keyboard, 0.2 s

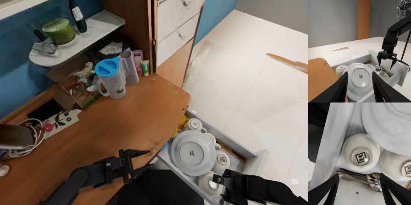R 287 690 -14, -21 98 4, 31 3 95, 68. L -27 504 70, 96 -1 29, 29 0 -96, 40. Base. Camera 646, -1 86 50, 100 2 0

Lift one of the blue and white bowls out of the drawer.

R> a3 f13 w2 L> x1
